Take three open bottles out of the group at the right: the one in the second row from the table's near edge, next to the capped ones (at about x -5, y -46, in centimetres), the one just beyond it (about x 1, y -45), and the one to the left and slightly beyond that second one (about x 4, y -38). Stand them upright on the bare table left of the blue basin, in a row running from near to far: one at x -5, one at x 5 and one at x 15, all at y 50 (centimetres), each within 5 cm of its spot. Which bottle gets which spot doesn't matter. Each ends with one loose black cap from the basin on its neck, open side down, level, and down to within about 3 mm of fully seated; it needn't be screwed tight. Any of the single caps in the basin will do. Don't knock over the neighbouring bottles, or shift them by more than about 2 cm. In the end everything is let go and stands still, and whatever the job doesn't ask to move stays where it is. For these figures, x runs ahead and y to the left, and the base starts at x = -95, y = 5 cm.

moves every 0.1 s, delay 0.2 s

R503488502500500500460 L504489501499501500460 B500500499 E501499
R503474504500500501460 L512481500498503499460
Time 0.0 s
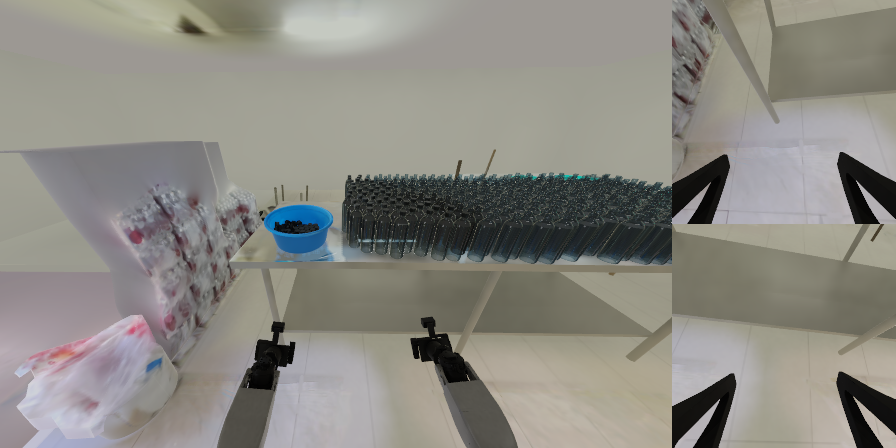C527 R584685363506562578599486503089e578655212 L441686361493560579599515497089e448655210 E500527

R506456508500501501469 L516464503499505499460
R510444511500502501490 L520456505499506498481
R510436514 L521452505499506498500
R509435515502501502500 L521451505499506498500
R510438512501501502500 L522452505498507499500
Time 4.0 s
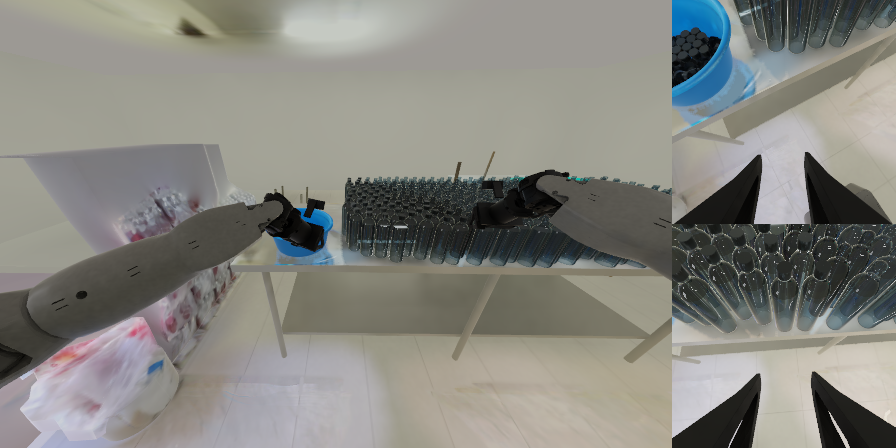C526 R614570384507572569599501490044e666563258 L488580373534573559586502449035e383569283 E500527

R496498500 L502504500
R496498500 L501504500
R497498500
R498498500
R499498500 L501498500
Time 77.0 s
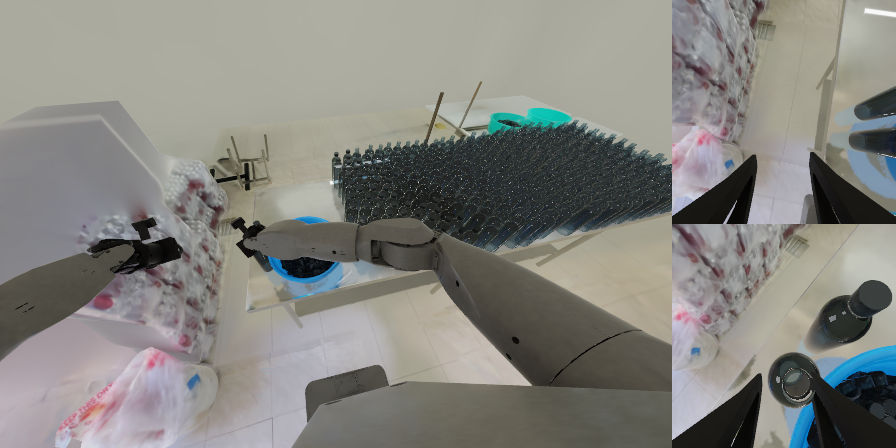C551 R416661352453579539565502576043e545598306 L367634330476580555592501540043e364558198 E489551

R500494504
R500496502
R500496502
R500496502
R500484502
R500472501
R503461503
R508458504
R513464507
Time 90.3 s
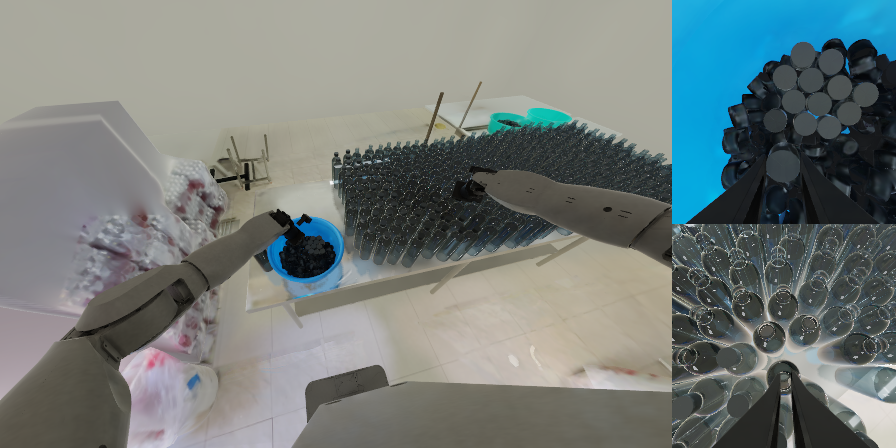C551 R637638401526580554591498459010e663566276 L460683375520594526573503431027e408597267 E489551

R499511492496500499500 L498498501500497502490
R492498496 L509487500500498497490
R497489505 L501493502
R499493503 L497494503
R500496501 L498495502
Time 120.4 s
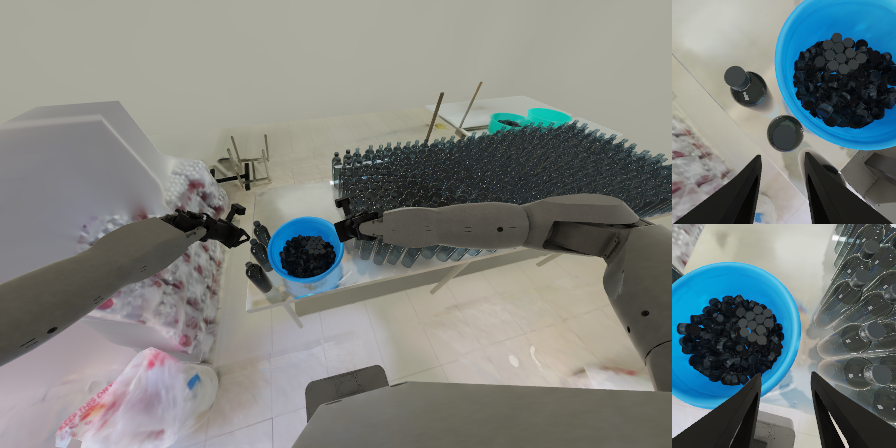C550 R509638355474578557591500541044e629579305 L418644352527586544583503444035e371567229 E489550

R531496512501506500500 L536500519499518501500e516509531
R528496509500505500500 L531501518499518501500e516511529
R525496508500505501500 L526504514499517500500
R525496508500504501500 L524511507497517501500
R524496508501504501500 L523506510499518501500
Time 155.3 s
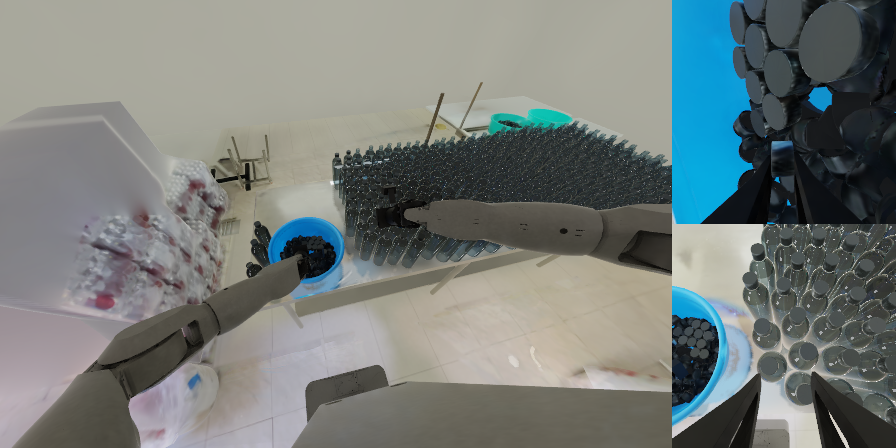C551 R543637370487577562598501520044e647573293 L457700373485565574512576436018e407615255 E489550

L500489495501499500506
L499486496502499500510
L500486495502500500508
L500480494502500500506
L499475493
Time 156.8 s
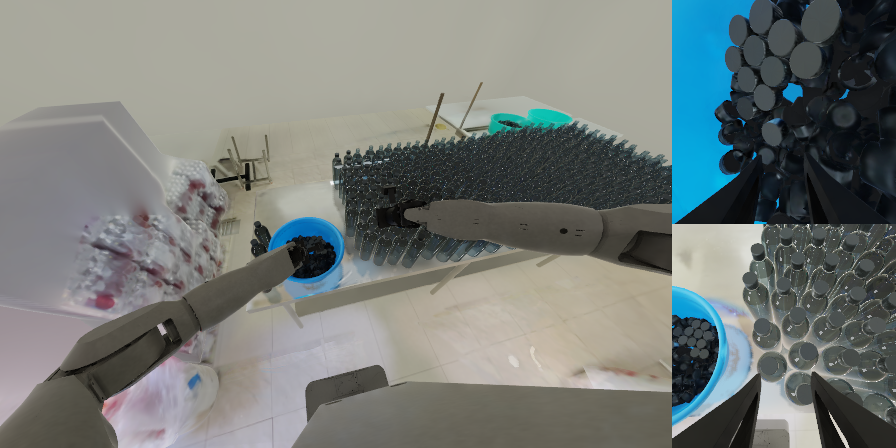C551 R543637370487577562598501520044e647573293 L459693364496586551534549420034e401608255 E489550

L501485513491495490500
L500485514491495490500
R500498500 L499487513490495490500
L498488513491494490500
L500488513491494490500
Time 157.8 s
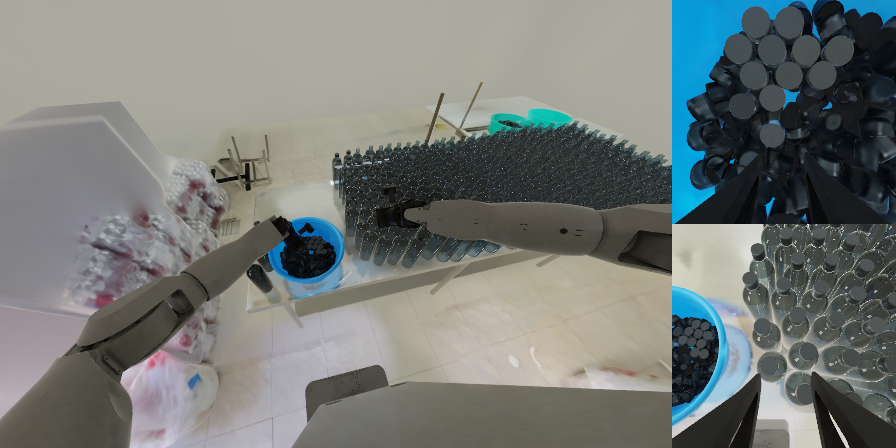C551 R543637370487577562598501520044e647573293 L457690369522596517558501419034e406603265 E489550

L501499506
L501501505
L500502505
R500498500 L500502505
L501502503
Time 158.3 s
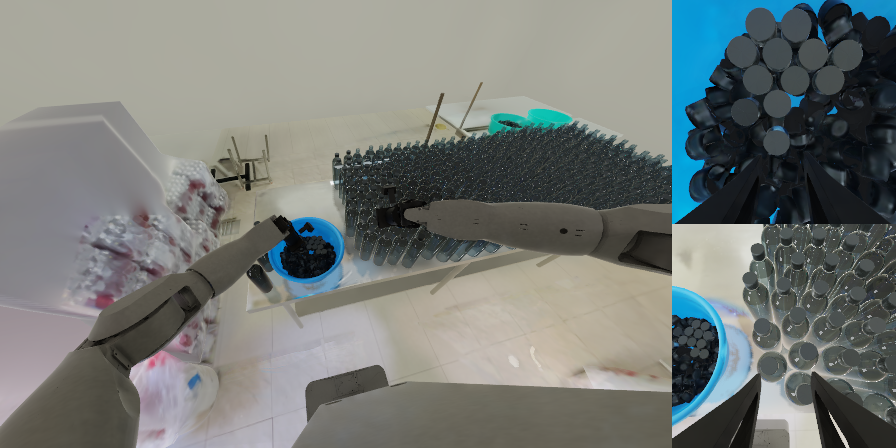C551 R543637370487577562598501520044e647573293 L458692370524596516558499419034e408604266 E489550

L501500503e500495503
L500497504e499494503
L499493505
R500498500 L499489509503499501500
L499490509
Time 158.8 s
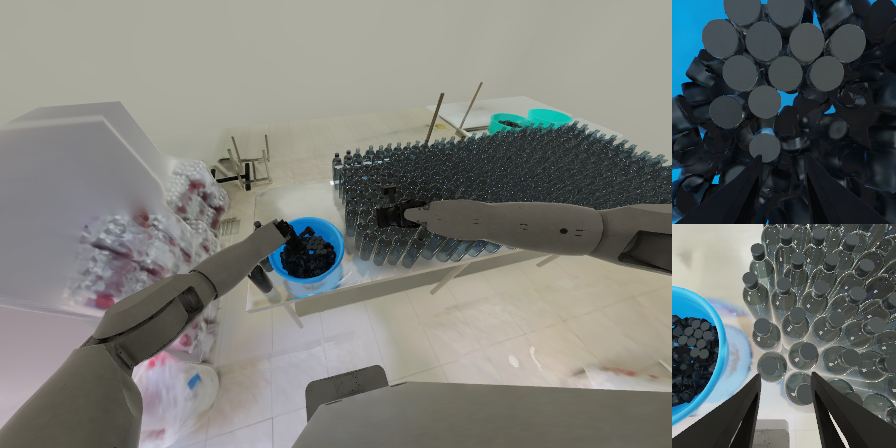C551 R543637370487577562598501520044e647573293 L458697368524596514558498419034e409604267 E489550

L499492507
L499494504
L500495503
L500496502
L500497501
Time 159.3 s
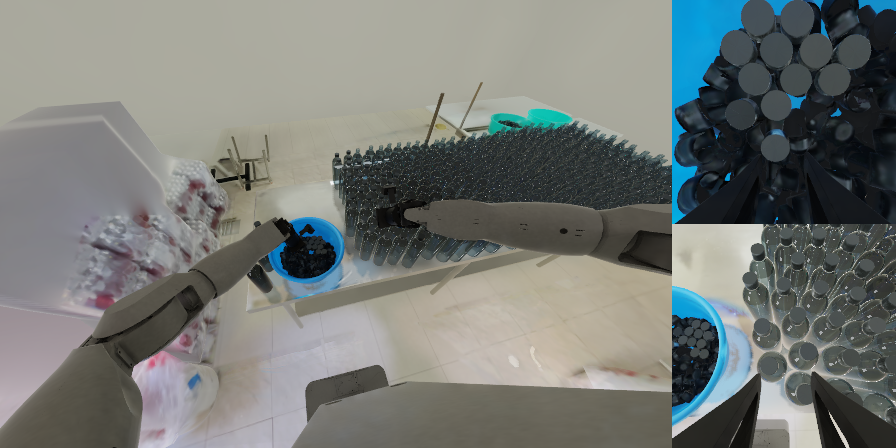C551 R543637370487577562598501520044e647573293 L458695370523596517558500419034e409604267 E489550

R500498501 L499498500
hold
hold
R501498500
hold
hold
hold
hold
L501498500
L501498500
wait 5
L500503503500500500507
L499507505500500500507
L500506505500500500505
L502505502
L502506501
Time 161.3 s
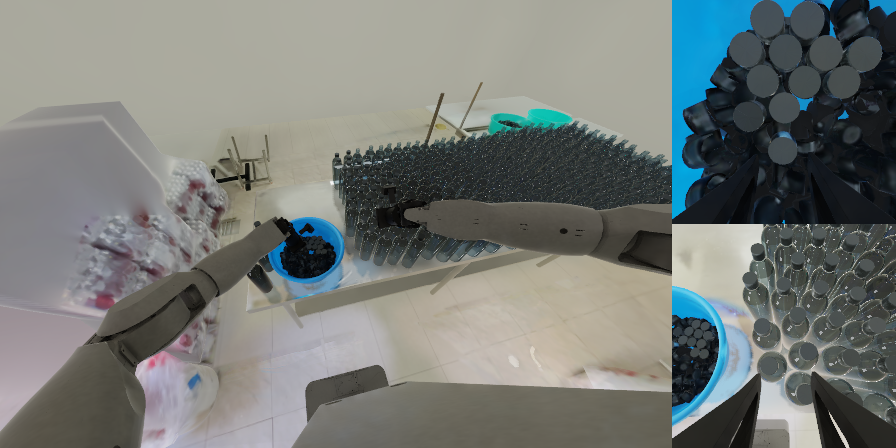C551 R543637370487577562598501520044e647573293 L457696372523596518559501419040e410604268 E489550

L502507500
L501508499
L502509498
L501509498
L502506498499501500488
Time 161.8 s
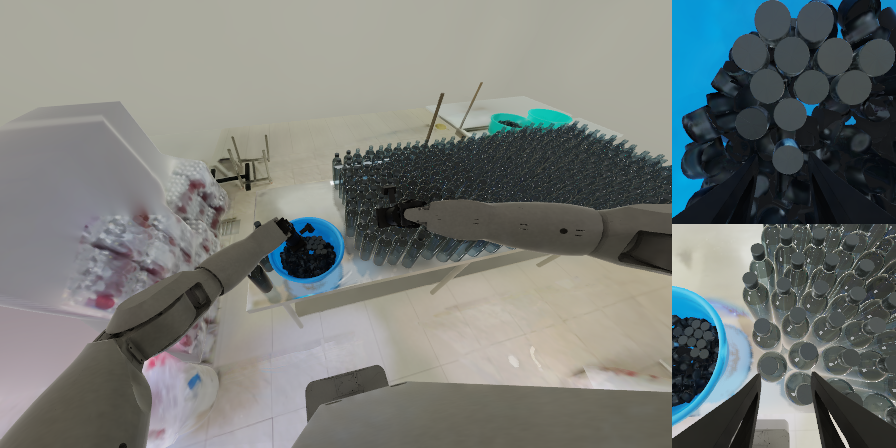C551 R543637370487577562598501520044e647573293 L457698373523596518559501419041e412605269 E489550

L502503498500501500488
L501500500500501500493
hold
hold
hold
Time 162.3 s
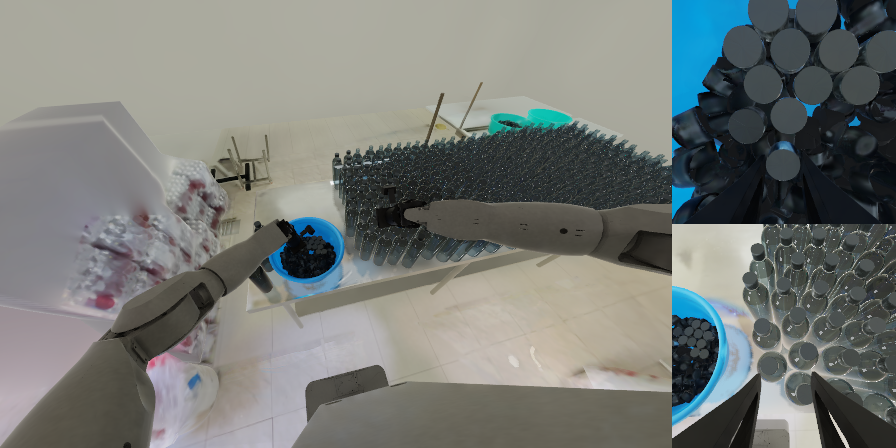C551 R543637370487577562598501520044e647573293 L457700373523596518559501419029e413606269 E489550

L501499499500500499493
L501499499500500500493
L500498500500500500494
L500498500500500500495
L500498500500500500495
L500498500500500500488
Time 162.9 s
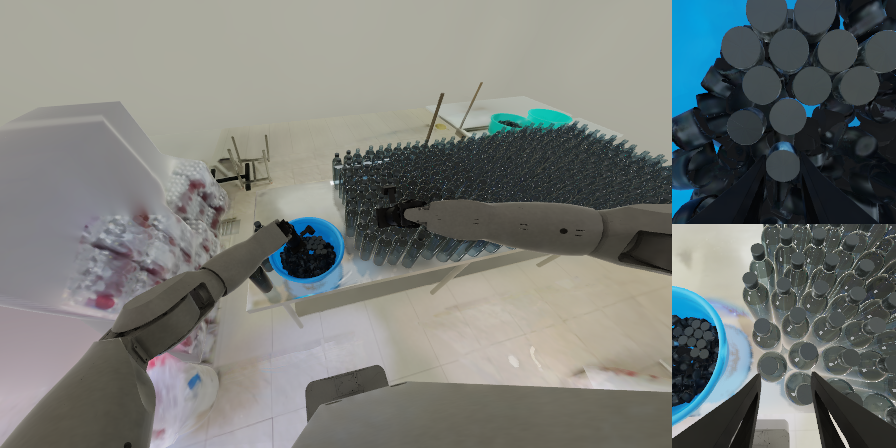C551 R543637370487577562598501520044e647573293 L458700373523596518558501419027e413606269 E489550

L500498500
L500498500
hold
hold
R500498500
hold
hold
hold
hold
hold
hold
hold
L500498500
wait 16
L500491500
R500498500 L499483500
L500477500
L495476500
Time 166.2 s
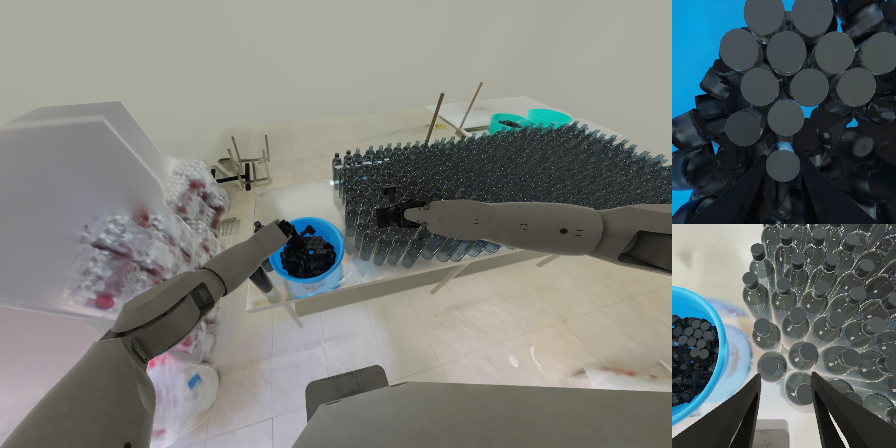C551 R543637370487577562598501520044e647573293 L459700373523596517558501418027e413606269 E489550

L493479503501496500490
L495484503502493499490
L497479501503489499490
L498473496503486498490
L497471493503484497490
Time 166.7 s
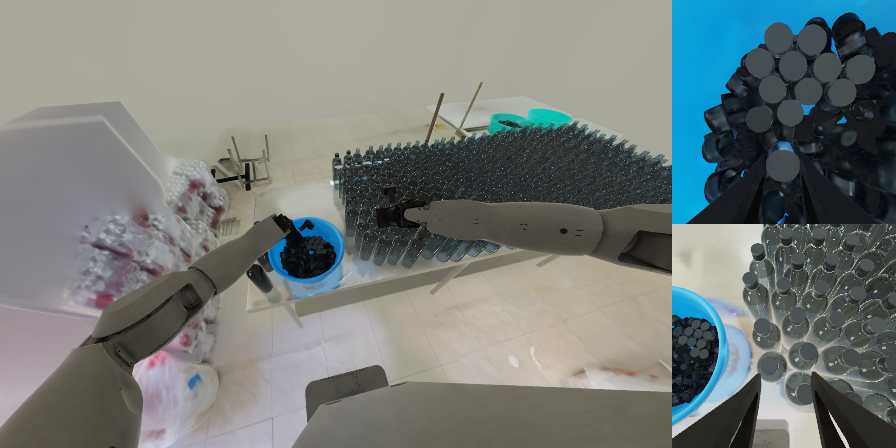C551 R543637370487577562598501520044e647573293 L458690374522595521563503422027e408604267 E489550

L494471494503483498490
L495471494502484498490e478483491
L497469494502485497490
L493458502505484498490
L490448508506482499490e478473498
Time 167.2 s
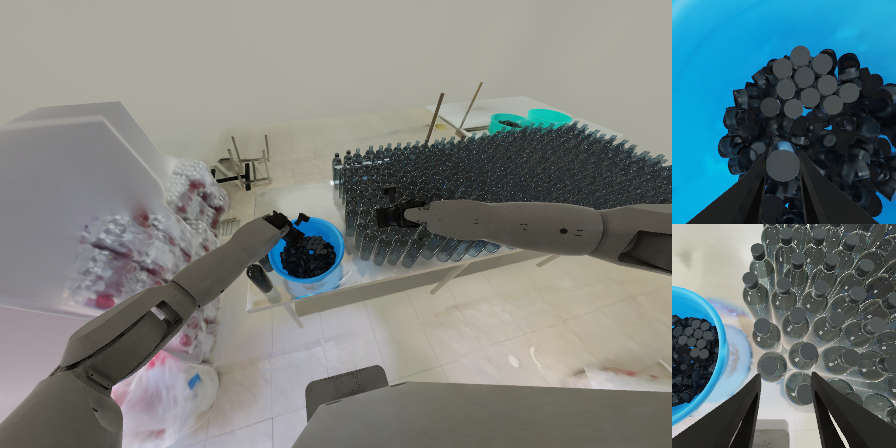C551 R543637370487577562598501520044e647573293 L458679371519593531582502443027e401604259 E489550

L491453503505482499490e483483494
L493460498505483498490
R499498500 L496468493504485497490
L495479487503485497490
L494483484502484498490e486491488
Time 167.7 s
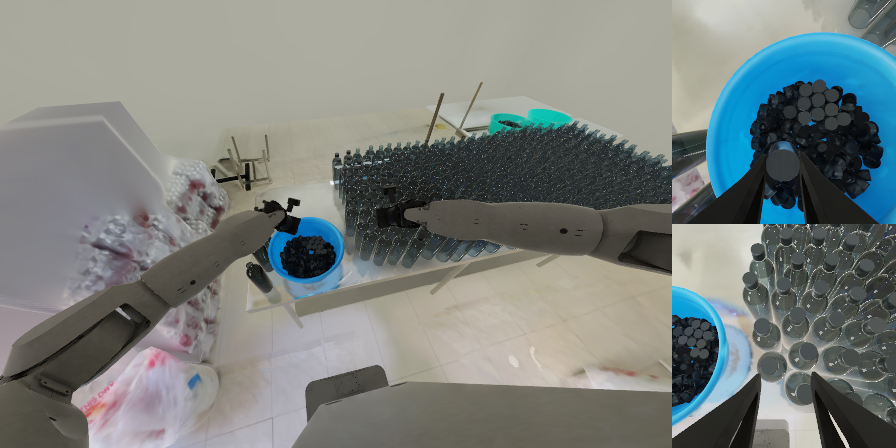C551 R543637370487577562598501520044e647573293 L454656374510589545596504471027e393597257 E489550

L494481483503484498490e483483491
L487472486504486499490
L481463490507486499490
L479475479505492499490e475477479
L480486469502498499490e471472473
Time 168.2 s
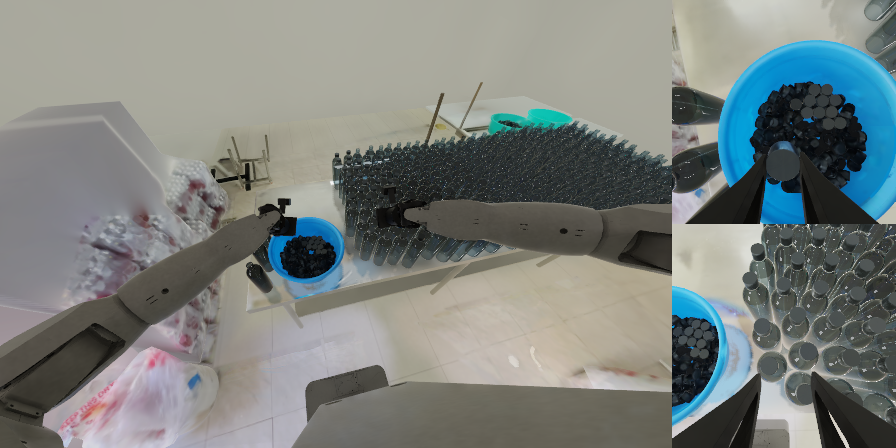C551 R543637370487577562598501520044e647573293 L451648366500586550600501498027e388595250 E489550

R500498501 L477489468501500501490
L473484474503499501490
L477490471503500500490
L478495469
R501498500 L477500467502499501490e481479466
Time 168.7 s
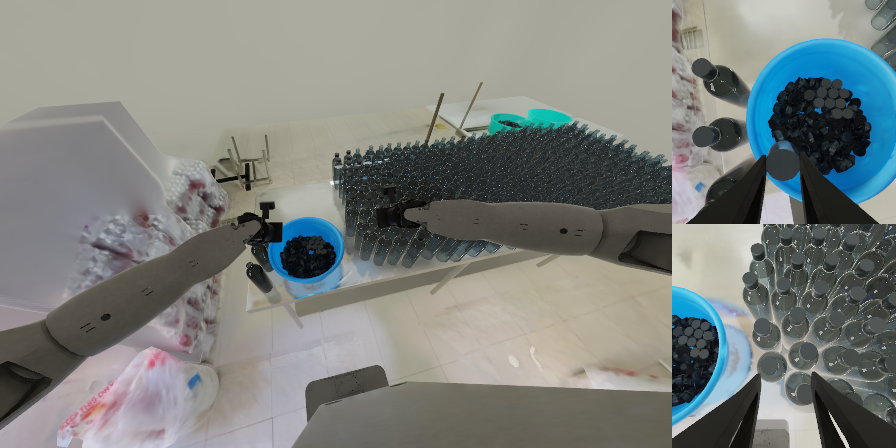C551 R543637370487577562598501520044e647573293 L442641353499584554600500502027e377586238 E489550

L478500467e482478465
L479498467
L476491472503499500490
L476495469503499500490
L477499467
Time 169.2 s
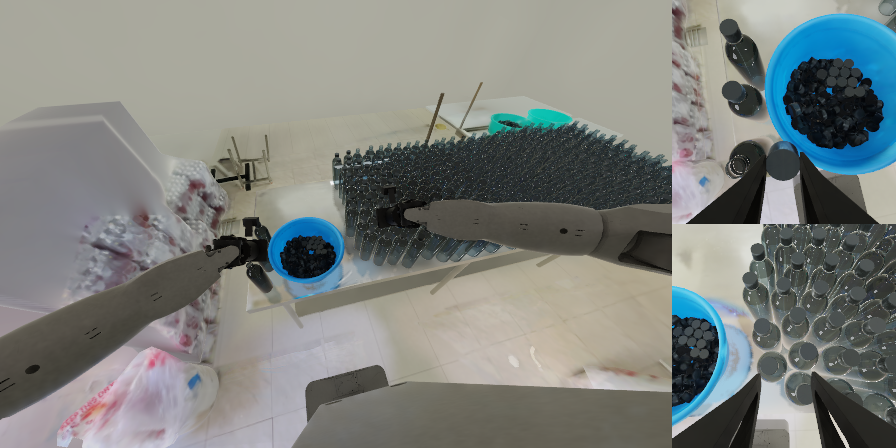C551 R543637370487577562598501520044e647573293 L433642337499583556600500502027e369579221 E489550

L478501466501499501490
L481500470502500501490
L484500476
L486507487
L489510496
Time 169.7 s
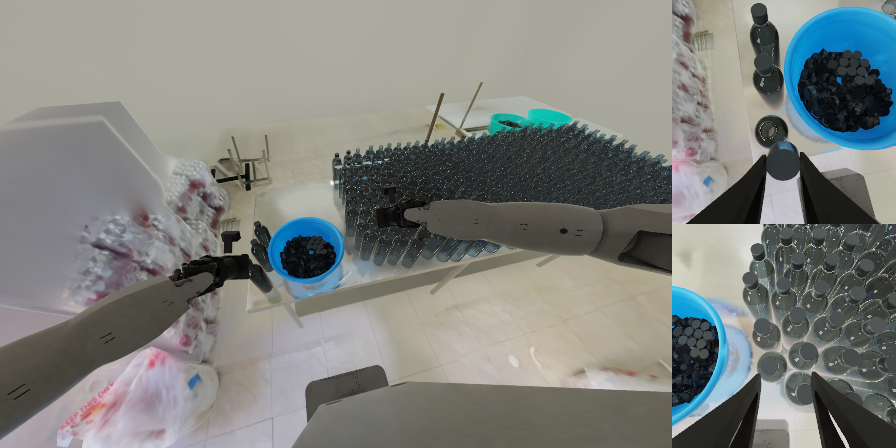C551 R543637370487577562598501520044e647573293 L424641323498580560600501502027e364571206 E489550

L494512498
L496508499
L498505502
L499504505
L500505506
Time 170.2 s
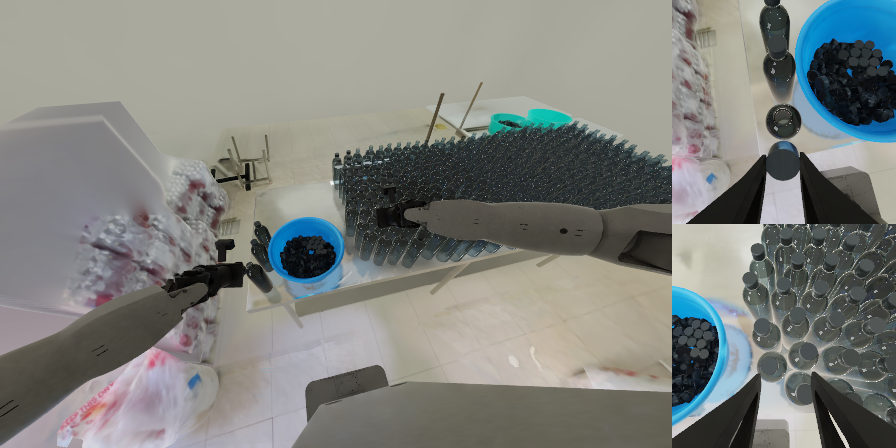C551 R543637370487577562598501520044e647573293 L420645321497580559600501503027e364569202 E489550

R500498500 L502506505
L502505505
L501505506
L501503504
L501501502
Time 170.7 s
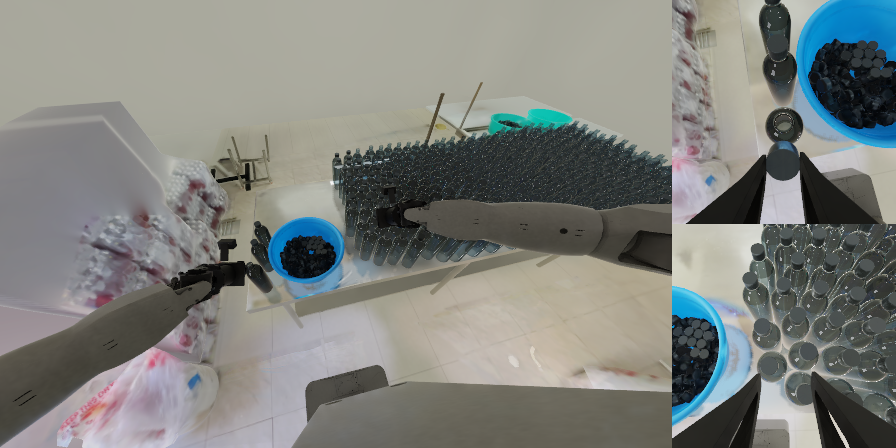C551 R543637370487577562598501520044e647573293 L419648323497580560600501503027e364571204 E489550

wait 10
R499498500
hold
L499498500
hold
hold
hold
hold
L500498500
L500498500
hold
hold
hold
hold
L500498500
L499502506
L499505512
L500508516
L503507516
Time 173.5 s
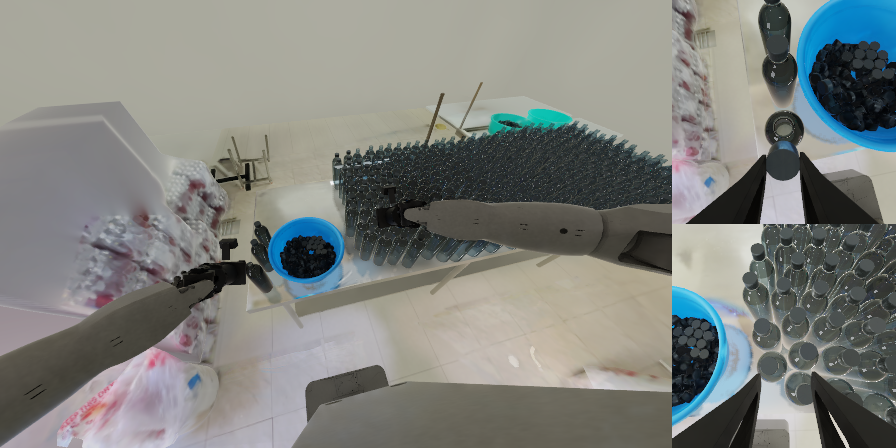C551 R543637370487577562598501520044e647573293 L419650325497580560600501503027e365572205 E489550

L503503510
L502503505
L501505503
L500506502
L501506502
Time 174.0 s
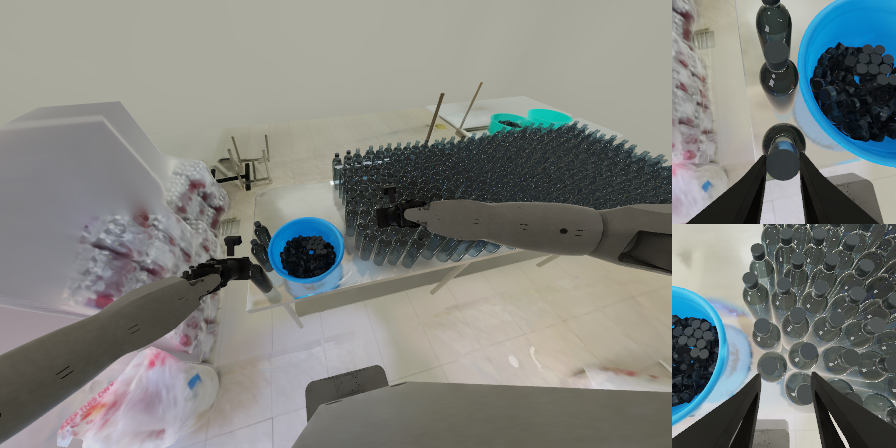C551 R543637370487577562598501520044e647573293 L419654330497580560600501503027e366576209 E489550

L502504501496500499490
L501503500492500499490
L501502501487500500490
L501500503485500500490
L501499504484500500490
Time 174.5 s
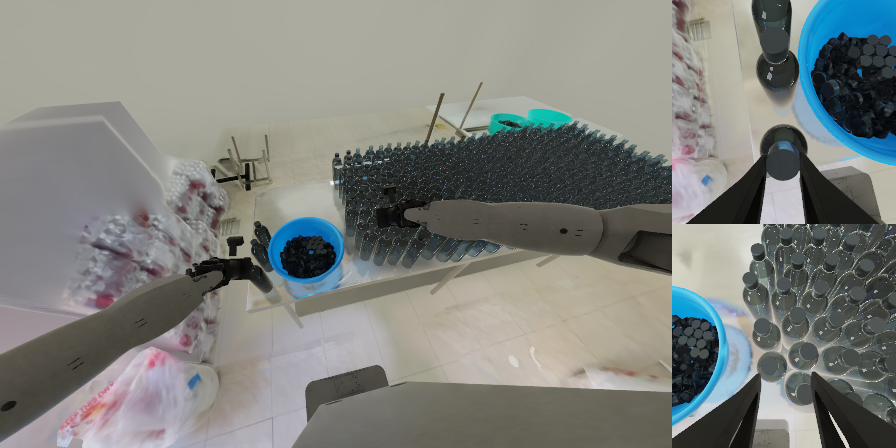C551 R543637370487577562598501520044e647573293 L419657330498584554600500503027e367577212 E489550

L502498504485500499490
L501497504488501499490
L501497504492501500490
L501500504496500500490
L501503503e500492509
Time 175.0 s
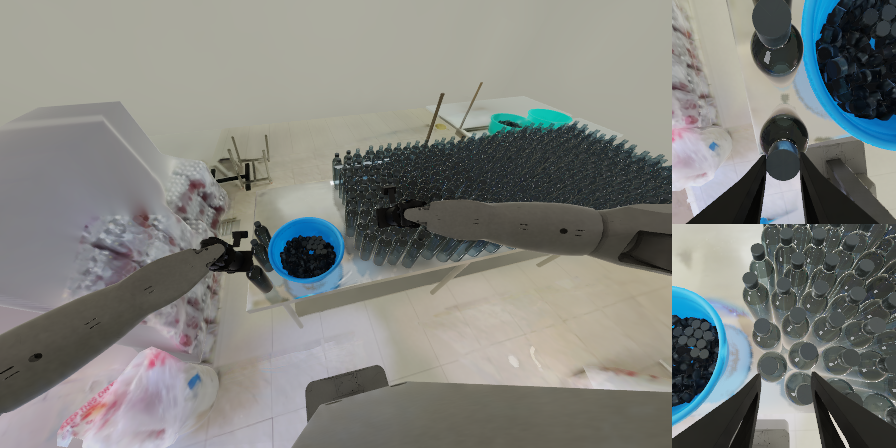C551 R543637370487577562598501520044e647573293 L419658331499595532600500503027e369579221 E489550

L501503500e499491506
L500502497
L500501497
L501501497
L501501497
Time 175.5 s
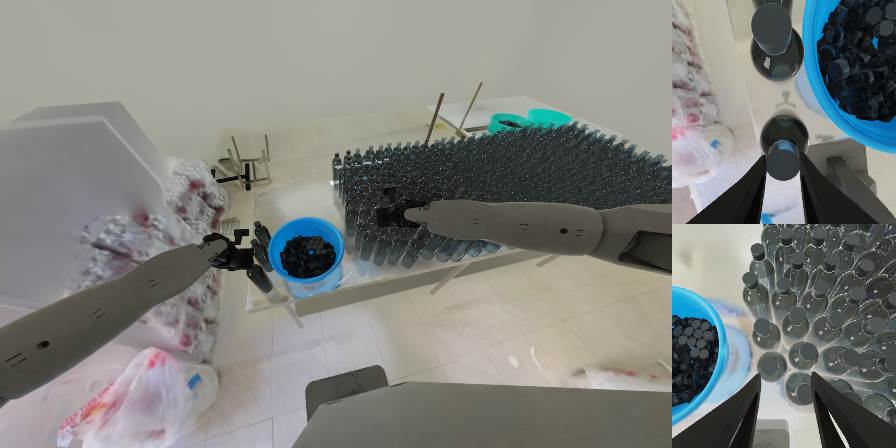C551 R543637370487577562598501520044e647573293 L419658332498595530600501503027e369578224 E489550

L501501497
L501501497
L501501498
L501501498
hold
L500501498
L500500498
L500501498
L500501498
L500501498
L500500498
L500500498
hold
L501500498
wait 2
L500500498
L500501498
hold
L500500498
L500500498500500500517
L500500498500500500517
L501500499500500500513
L500494504
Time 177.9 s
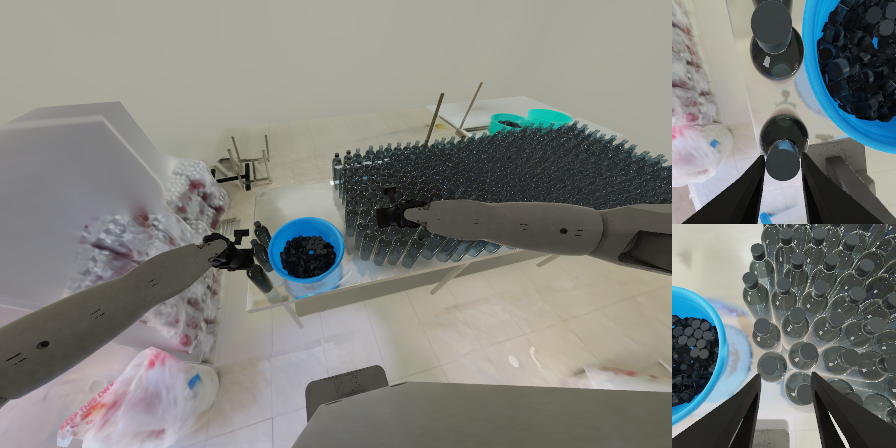C551 R543637370487577562598501520044e647573293 L419659331499596529600500503035e369578224 E489550

L499492505
L499494504
L500496502
L500497501
L500497501
